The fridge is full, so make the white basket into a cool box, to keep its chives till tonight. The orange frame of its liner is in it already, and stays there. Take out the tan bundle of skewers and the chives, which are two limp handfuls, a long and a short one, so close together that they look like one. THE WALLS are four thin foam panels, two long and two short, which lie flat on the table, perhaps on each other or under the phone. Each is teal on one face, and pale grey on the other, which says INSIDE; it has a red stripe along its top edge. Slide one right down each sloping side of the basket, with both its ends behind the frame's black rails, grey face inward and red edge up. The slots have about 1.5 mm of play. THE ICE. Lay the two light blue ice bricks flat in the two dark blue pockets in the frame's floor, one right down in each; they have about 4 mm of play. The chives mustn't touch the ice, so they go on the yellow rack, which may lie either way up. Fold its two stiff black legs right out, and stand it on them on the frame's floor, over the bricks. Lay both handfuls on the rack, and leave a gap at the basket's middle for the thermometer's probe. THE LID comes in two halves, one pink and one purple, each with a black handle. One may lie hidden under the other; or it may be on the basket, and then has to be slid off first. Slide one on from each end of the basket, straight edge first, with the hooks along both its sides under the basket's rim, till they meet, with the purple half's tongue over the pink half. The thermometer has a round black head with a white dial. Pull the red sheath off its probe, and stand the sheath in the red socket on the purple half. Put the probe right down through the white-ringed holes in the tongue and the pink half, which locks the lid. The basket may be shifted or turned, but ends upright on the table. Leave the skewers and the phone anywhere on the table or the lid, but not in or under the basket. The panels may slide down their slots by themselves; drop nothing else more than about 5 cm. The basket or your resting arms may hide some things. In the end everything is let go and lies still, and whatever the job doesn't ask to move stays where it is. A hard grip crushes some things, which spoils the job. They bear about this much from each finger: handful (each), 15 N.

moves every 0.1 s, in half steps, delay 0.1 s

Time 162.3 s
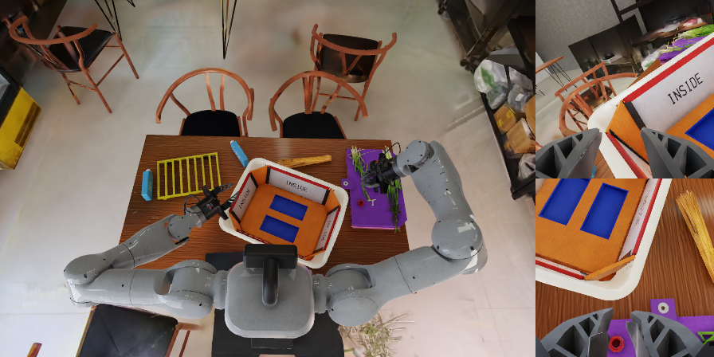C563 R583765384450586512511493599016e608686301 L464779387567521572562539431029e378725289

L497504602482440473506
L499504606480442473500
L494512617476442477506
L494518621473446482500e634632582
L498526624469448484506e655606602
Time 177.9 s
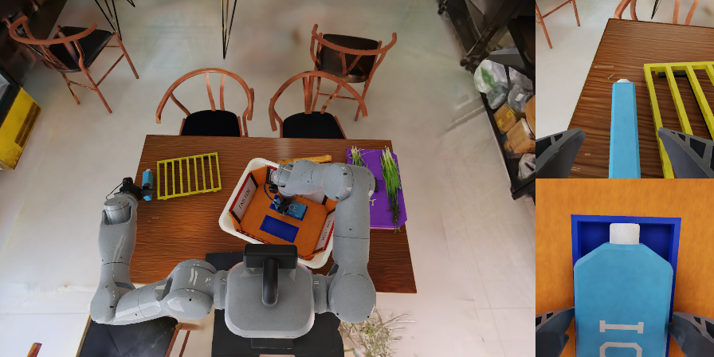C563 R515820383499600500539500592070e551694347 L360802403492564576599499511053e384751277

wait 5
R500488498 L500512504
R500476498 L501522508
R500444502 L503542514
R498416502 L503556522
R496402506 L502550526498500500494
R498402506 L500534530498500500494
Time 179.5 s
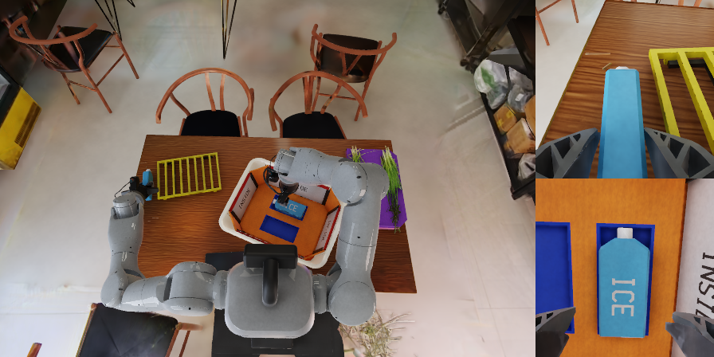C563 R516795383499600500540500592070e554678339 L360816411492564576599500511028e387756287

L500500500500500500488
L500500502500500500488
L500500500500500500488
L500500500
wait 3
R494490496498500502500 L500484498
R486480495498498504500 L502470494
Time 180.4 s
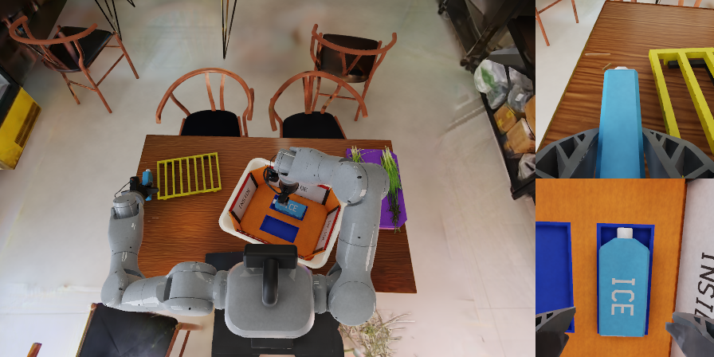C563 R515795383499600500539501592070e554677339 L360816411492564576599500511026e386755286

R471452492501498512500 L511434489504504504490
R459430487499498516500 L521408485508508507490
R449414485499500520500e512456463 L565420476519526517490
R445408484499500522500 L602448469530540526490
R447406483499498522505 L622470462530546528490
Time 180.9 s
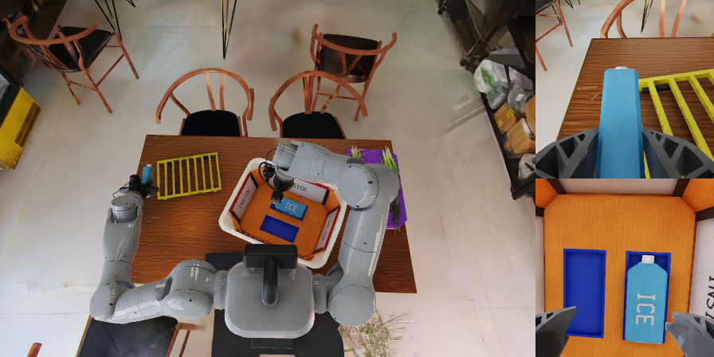C563 R506780379486599498538508592070e557671333 L369799407496555583600509499026e384750276

R447406483497498522505 L620470462530546526490
R451412483497498520506 L620464464532544526490e516504445
R453418487499500520500 L620466464532544526490e517506453
R465442492501500514500 L620462466532544526490
R478462495501500508500e493482482 L616462466532544526490
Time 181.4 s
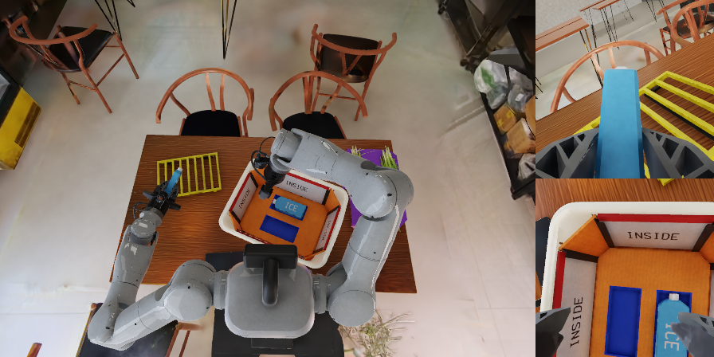C563 R493758374469595495534516593078e561664326 L400791398522532592585540466026e387749261

R490482497e487486487 L618462464532544526490
R500496504 L618466464532544526490
L620464466532544524490
L618462466532544526490
L620460466532546526490e499508516
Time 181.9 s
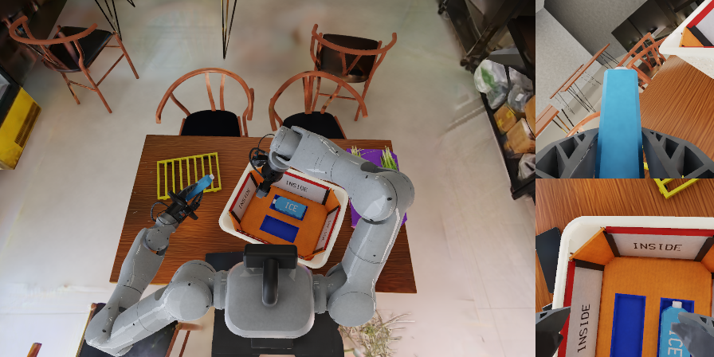C563 R491755374466594495534517593078e560662323 L431783389553515583553570453026e387748259

Re488492493 L618458468532546526490e497512522
Re486490493 L618456468534544526490
L620456468534544524490
L620456466534546524490
L620456464534546526490
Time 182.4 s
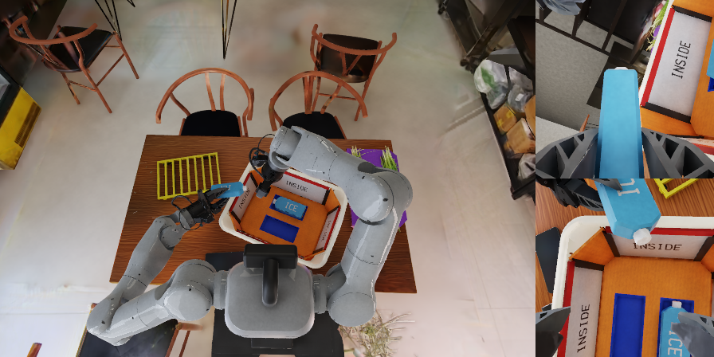C563 R491755374466594495534517592078e559661323 L461774379580512559514592463026e385749267

L612458469532542524490
L606460469529540522490
L575470477521530515490
L547476487514518507490
L522488497508508503490e509516513
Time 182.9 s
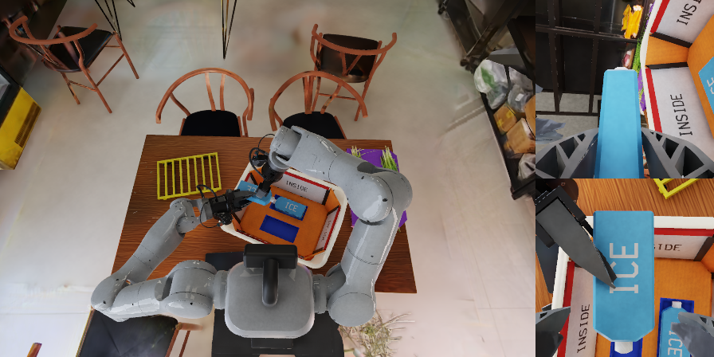C563 R491755374466594495534517592078e558661323 L485767372592518534486598485026e384750281

Re492494495 L510490497
Re492494495 L502494500
L500494500
L500494500
L502496500
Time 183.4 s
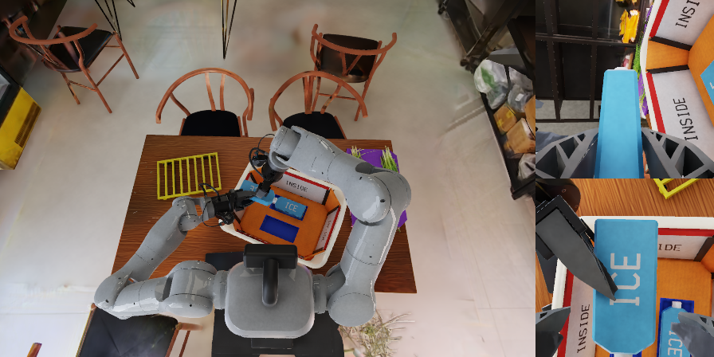C563 R491755374466594495534517592078e557660322 L487766372593519532485598487026e384752283

hold
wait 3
R498512498
R494524498
R492546493
R489562491500500500500
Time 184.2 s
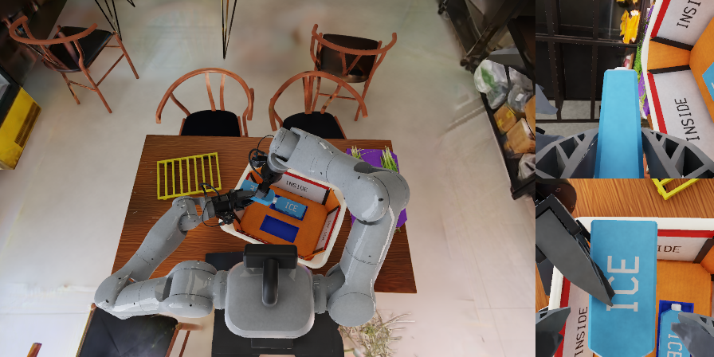C563 R490757374466594496534516593078e557661323 L487766372593518532485598488026e385752283

R489554491
R491538491
R496518496498498500472
R498508496498498500472
R500502500500500500485
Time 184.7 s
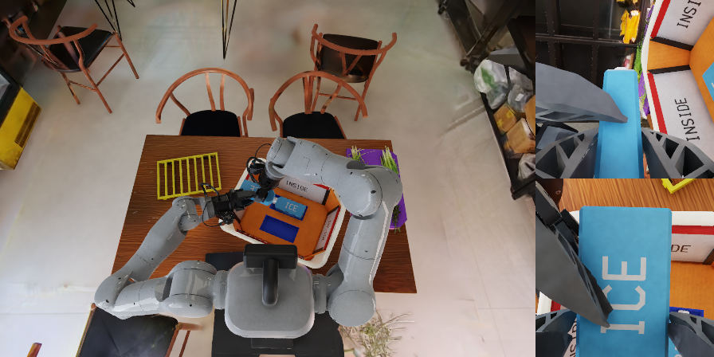C563 R488766373466594495534517593063e555664327 L487766372593518532485598488026e385752283

R500502498500500500491
R500502498500500500491
R500502500500500500491
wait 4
L500498500500500500514
L500498500500500500514
L500500500500500500510
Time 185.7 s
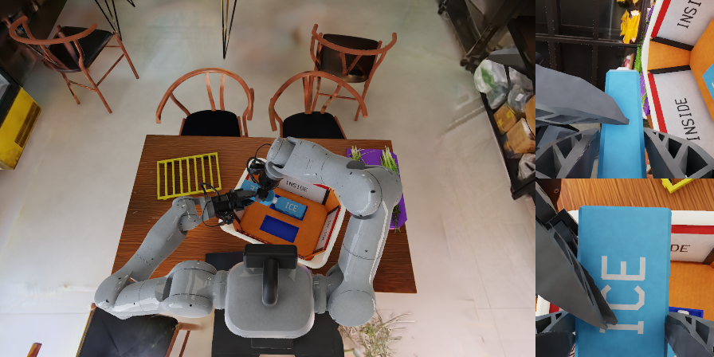C563 R488767373466594496534517593060e555664327 L487766372593518532485598488033e385752283

L498504500
L498504500
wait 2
L488500495
L475498488
L458492477
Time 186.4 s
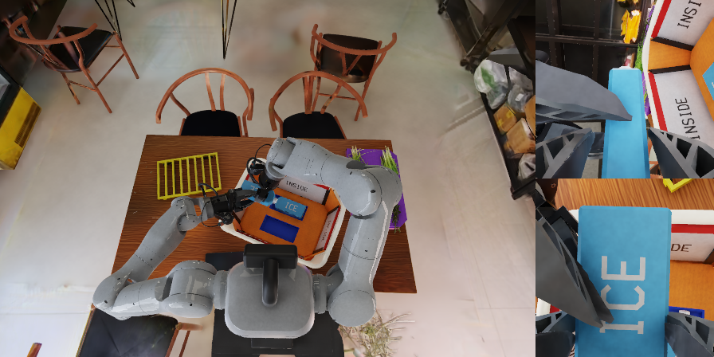C563 R488767373466594495534517593060e555664327 L485765371593518532485598488039e384751281

L446488469
L452492475
L467496482
L483496491
L496498496e498492496
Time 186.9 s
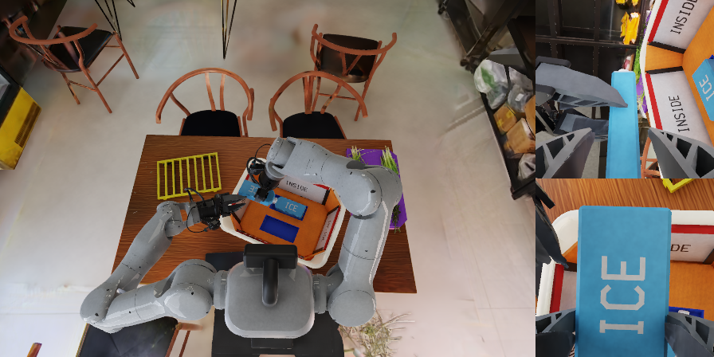C563 R488767373466594495534517593060e555664327 L475763366593518532485598488039e381744273

hold
hold
hold
hold
R508510493502502498490 L484498501
R515522487 L468498502
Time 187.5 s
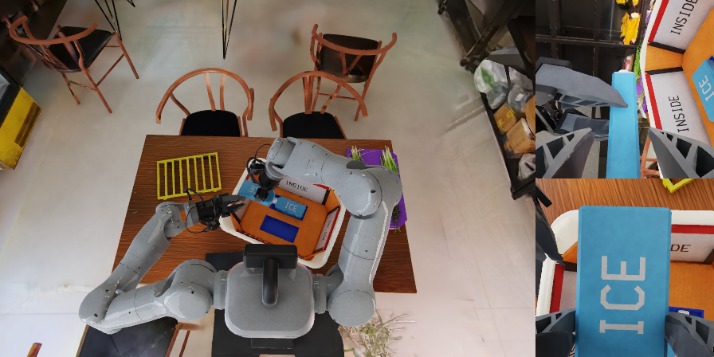C563 R489767373466594496534516593060e555664327 L474763365593518532485598488039e381743272

R536550468505502492490 L433500516492490497500
R553570456509504487490 L407500526485484491500
R564586440507504486490 L413510550475466484500
R570590439507504486490 L432516569464452476500
R559602446505504488490e512530529 L442524568460450475505e495480488
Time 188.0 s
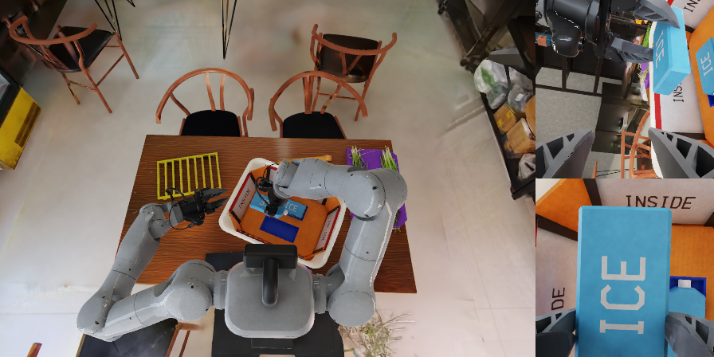C563 R500783365475597505538505593060e556664327 L457762373588514546499596473039e382742267

R545614455503504490490e505552552 L438530568458448477505e496484494
R522618467 L436536568459448479500
R509616477 L440536566461450479500
R501586488 L440542562461450479500
R503558488 L440542560461450480500
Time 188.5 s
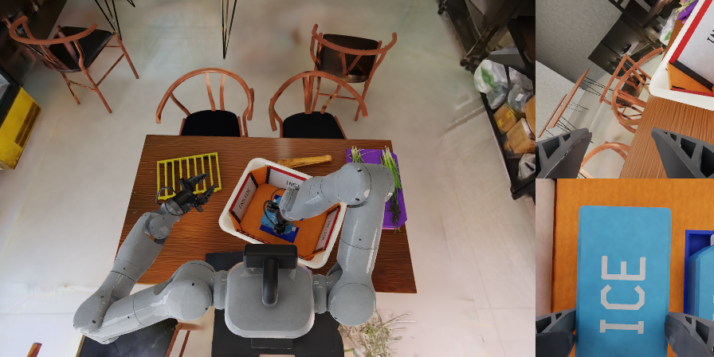C563 R508809359481598509540499592060e555676337 L440771392560521577540576449043e381739267

R500526494e505524516 L442546558461450480500
R502510496e508512505 L443546556461450480500
R498502498 L443554550459450481505
L445554548459450483505
R498502496 L449556545459452485500
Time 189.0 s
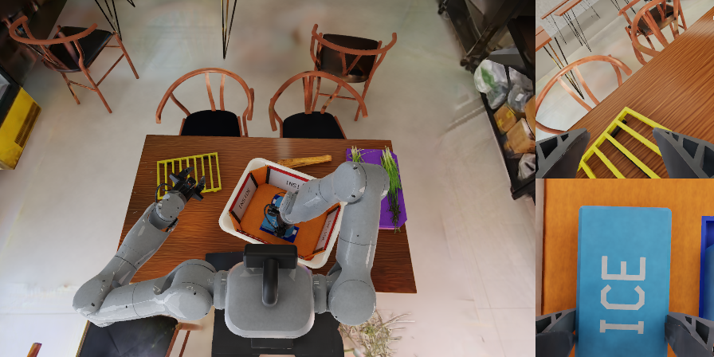C563 R508814358481598509540500592060e555681341 L423785407525546585577544454047e379739279

L451554543459452485500e532582562
L461550541461450480500e550606567
L471546540461450479500
L476546538459452479505
L480548535459452479505
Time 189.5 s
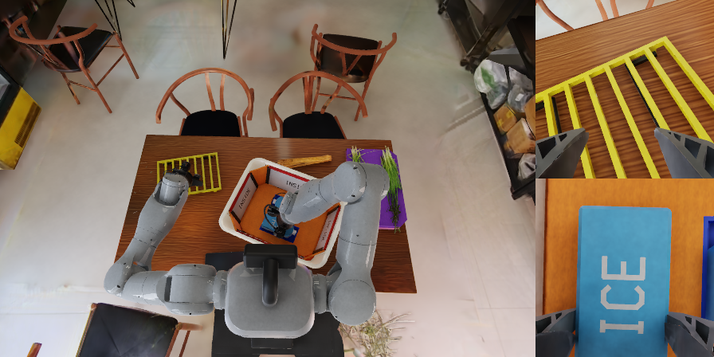C563 R508814358481598508540500592060e555681341 L412801415499577564597516483049e388755297

L480546529461456482500
L483546523459458485500
L491530517471472490500e525470573
L491514515484482497500
L492508507492490499500
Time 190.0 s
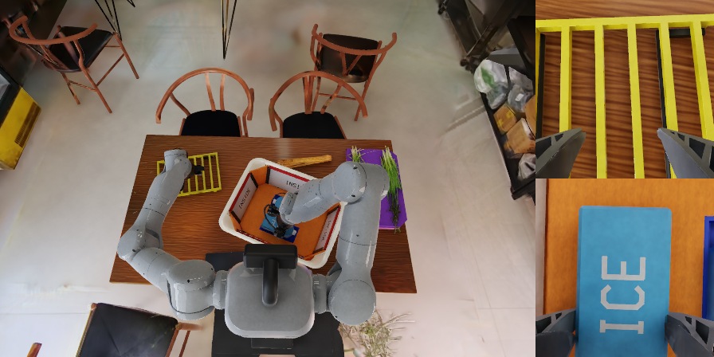C563 R508814358481598508540500592060e555681341 L409812420494593536599501514053e395750319

L500504502
hold
hold
hold
R498506502
R498512502
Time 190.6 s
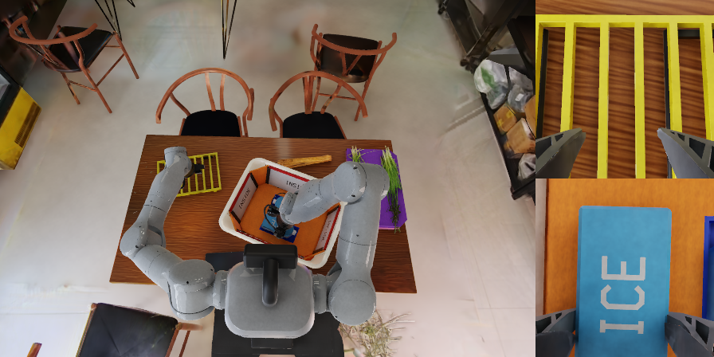C563 R508814358481598508540500592060e555681341 L409812420494594533599500517053e396750321

R498514502
R500516500
R502516502
R502514502
R502514502
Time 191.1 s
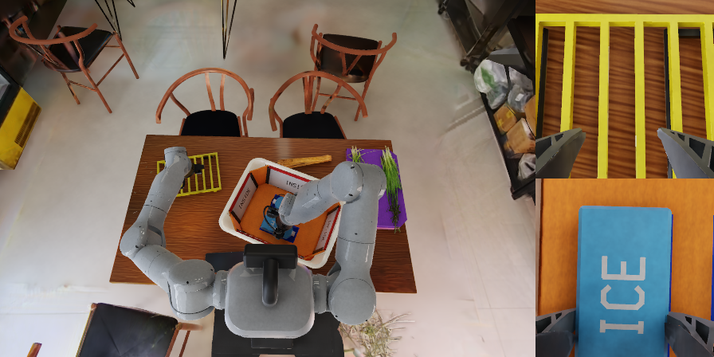C563 R507817358480598508540500592060e554684343 L408813420494594533599500517053e396750321

R502514500
R504510500500500500514
R502506500500500500511
R504502500500500500507
R504502502
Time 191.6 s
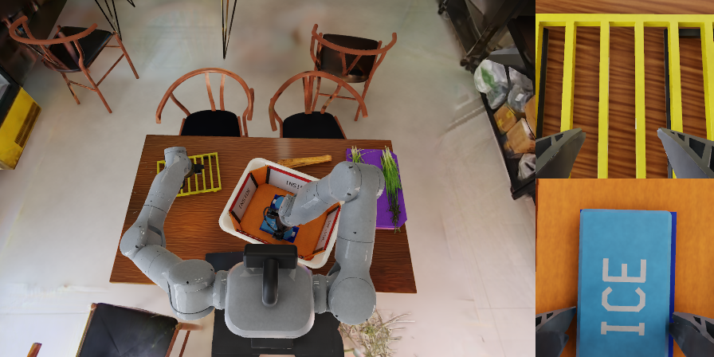C563 R507819358480598508539500592070e554686344 L408813420494594533599500517053e396750321

R504502502
R504502500
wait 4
R500488500 L500510504
R500476500 L499522510
R500444502 L501542516
